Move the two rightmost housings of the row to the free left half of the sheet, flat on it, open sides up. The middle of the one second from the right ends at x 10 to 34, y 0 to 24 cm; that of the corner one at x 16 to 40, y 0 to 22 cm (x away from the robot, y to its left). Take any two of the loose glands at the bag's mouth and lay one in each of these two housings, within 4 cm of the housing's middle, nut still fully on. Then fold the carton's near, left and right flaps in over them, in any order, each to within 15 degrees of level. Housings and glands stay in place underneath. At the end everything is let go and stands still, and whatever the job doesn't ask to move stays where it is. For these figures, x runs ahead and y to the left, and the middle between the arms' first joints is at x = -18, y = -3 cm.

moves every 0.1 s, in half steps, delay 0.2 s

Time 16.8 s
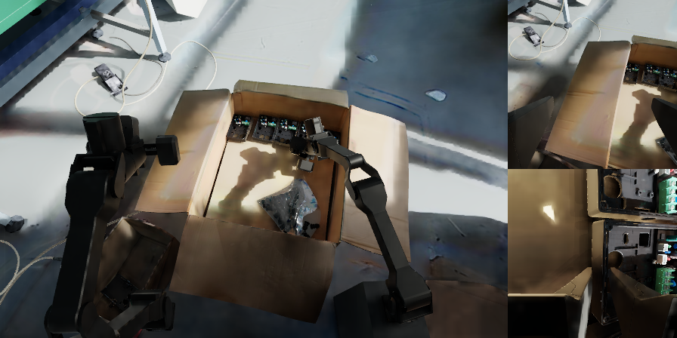C561 R549762421488583554528450582009 L432646347498562579600496506087

hold
hold
hold
R498470496
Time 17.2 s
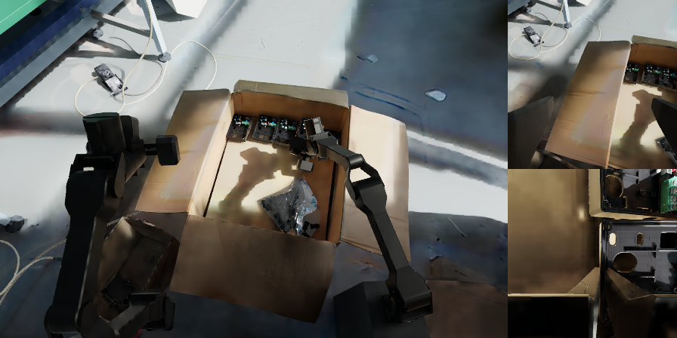C561 R549762421488583554528451582002 L432646347498562579600496506087

R496440488
R475418467500496500498
R454410447498492498498
R430442424490474496498
R413474411486460494498
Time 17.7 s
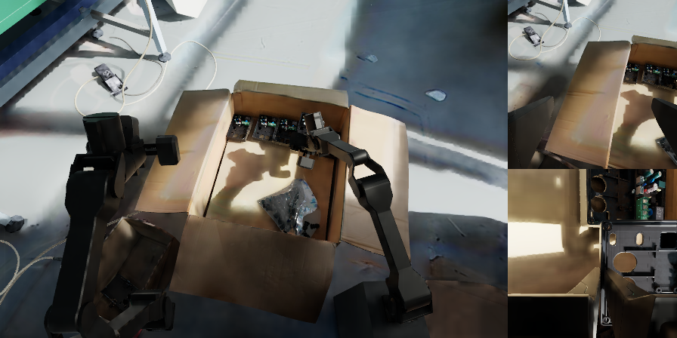C561 R548752418487583554527450582002 L432646347498562579600496506087

R409500403482450493498
R407512401482448491498
R405508403482448493498
R405510403482448493498
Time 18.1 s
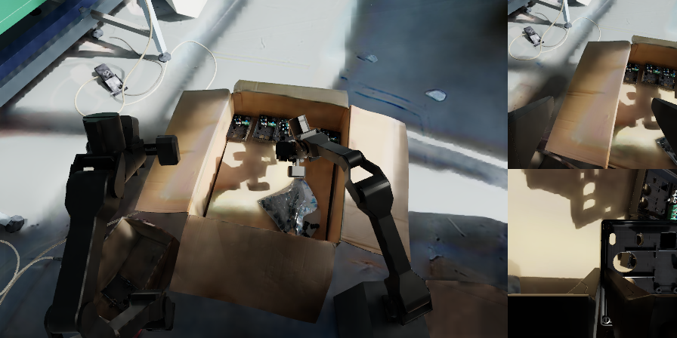C561 R531744402478587543506457590002 L432646347498562579600496506087

R407508403482448493498
R405508403484446492498
R407510403482446493498
R407508405482448493498
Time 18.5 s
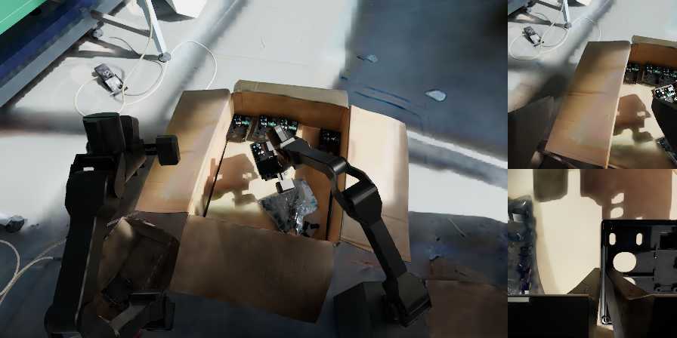C561 R511745383470593522471469591002 L432646347498562579600496506087

R417522410484454492498
R428534422488462494498
R456556447492476496498
R477564473496488498498
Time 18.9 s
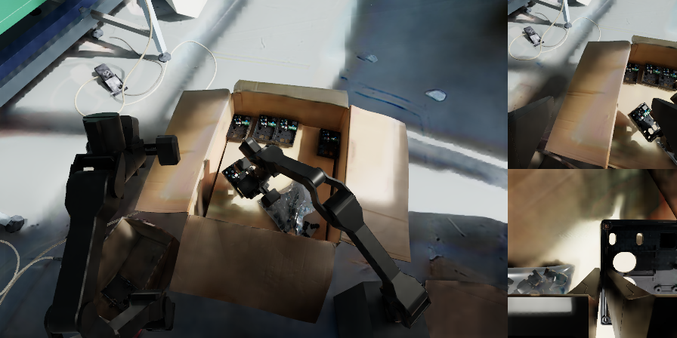C561 R490748361470595497437482576002 L432646347498562579600496506087

R494558490
R496548494
R500524498498500500514
R500508500500500500505
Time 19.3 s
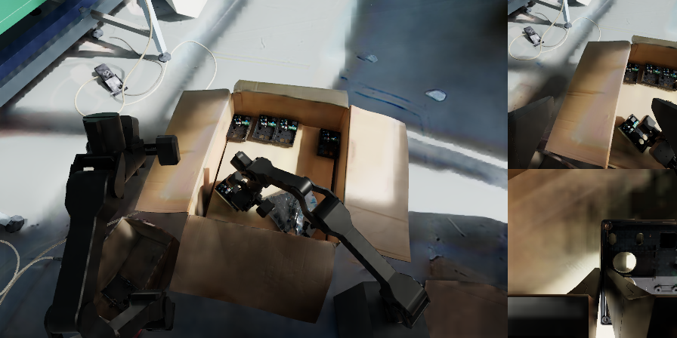C561 R486759356472596492431486571002 L432646347498562579600496506087

R502500500500500500506
R502502500
R502504500498502500515
R500502498500500500511
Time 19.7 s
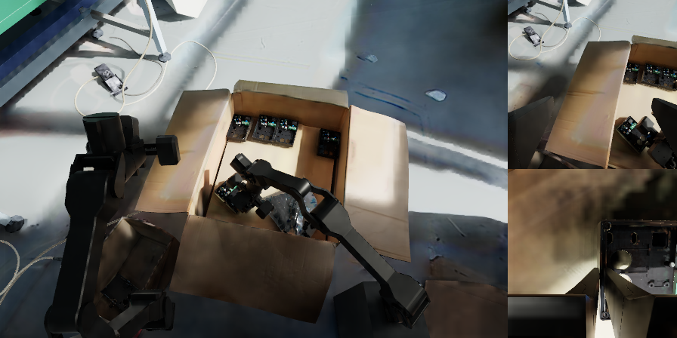C561 R485761355471596492430485570006 L432646347498562579600496506087

R502502498500500500506
hold
hold
hold
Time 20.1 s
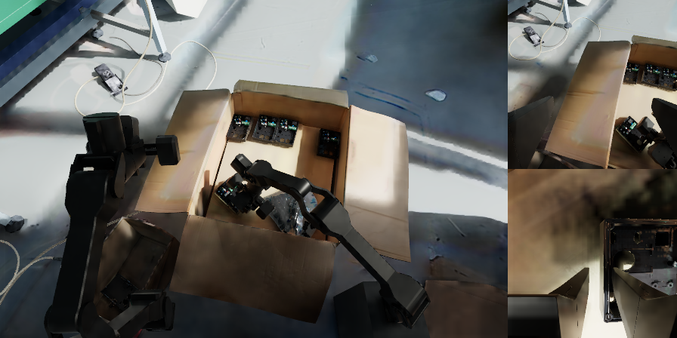C561 R486762355471595492431485570020 L432646347498562579600496506087

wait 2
R500468502
R502434504
R523406525502508498500
R541392547504516498500
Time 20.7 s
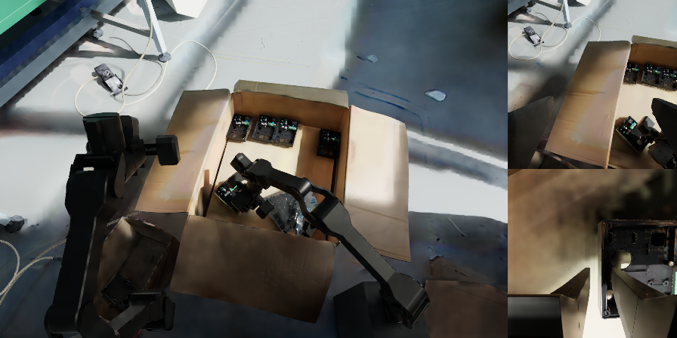C561 R486761355471595492431485570018 L432646347498562579600496506087

R580432570510532494500
R604470579514544492500
R620500578512550490500
R620500580514550490500
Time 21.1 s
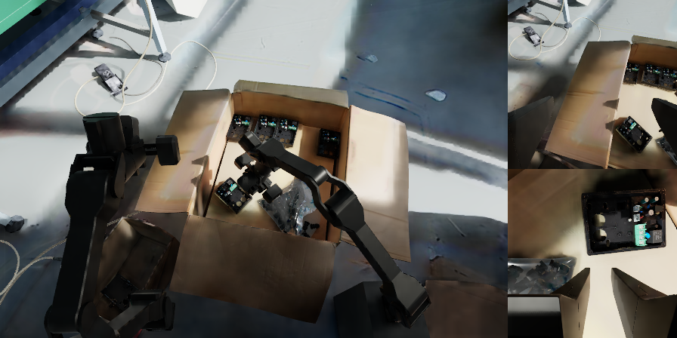C561 R493741364472596498438484576018 L432646347498562579600496506087

R620498580516552490505
R620500578516552490505
R620500580516552490506
R620500580516552490500
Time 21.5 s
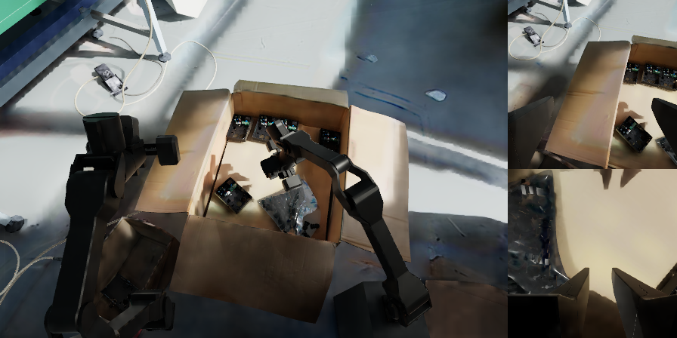C561 R518741381483597516466479592019 L432646347498562579600496506087

R622498580516552490500
R622498580516552490500
R622514570512544492500
R622536560510538494500
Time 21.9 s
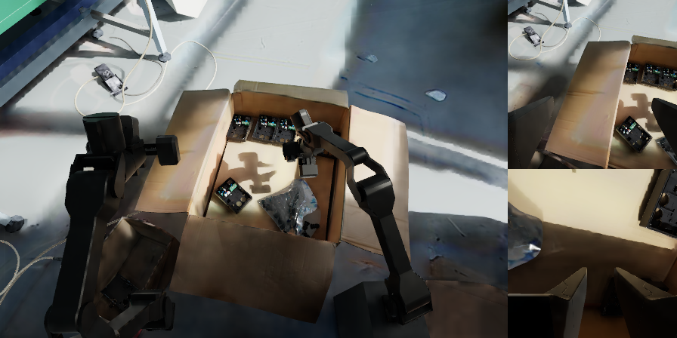C561 R546741399501595532501468595024 L432646347498562579600496506087

R599552535506522496500
R573560516504508498500
R534538503
R510514500
